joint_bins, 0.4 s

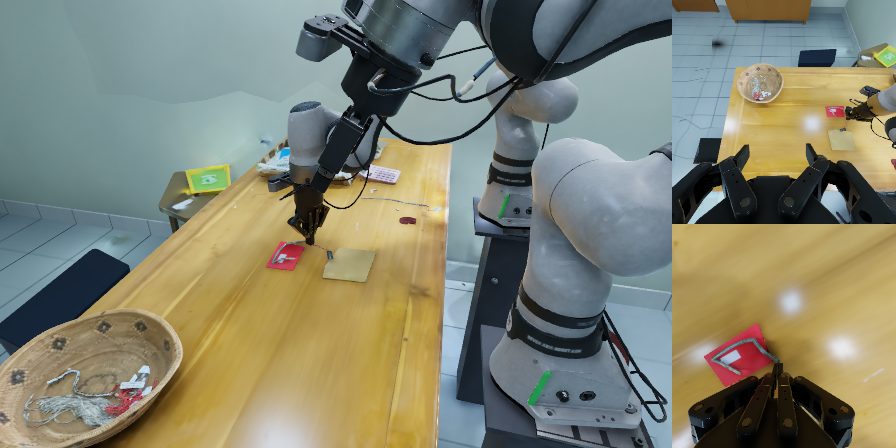R joints 36 31 -6 -120 7 151 53, 504 -18 26, 1 0 -100, -47 -88 -1, 5. L joints 9 -64 4 -164 -2 127 10, 345 365 386, 46 0 -89, 2 -100 1, 89. Camera 203 850 603, 22 -84 -50, -97 -25 0

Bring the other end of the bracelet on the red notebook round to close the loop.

149 135 112 139 143 122 211 0 128 128 128 128 128 128 128 255
